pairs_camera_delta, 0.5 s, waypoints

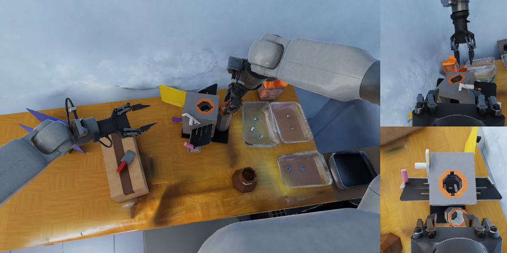R 125 -70 911, -23 37 90, 15 -90 40, 55. L -127 -37 822, 83 -27 49, 37 92 -12, 61. Camera 990, 0 -44 -90

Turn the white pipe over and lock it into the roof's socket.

R: position x=+17 y=-18 z=+16 rotation rx=-2.7 ry=+3.7 rz=-0.6 grip=+1 | L: position x=+1 y=+7 z=-22 rotation rx=+3.1 ry=+2.1 rz=+1.6 grip=+1
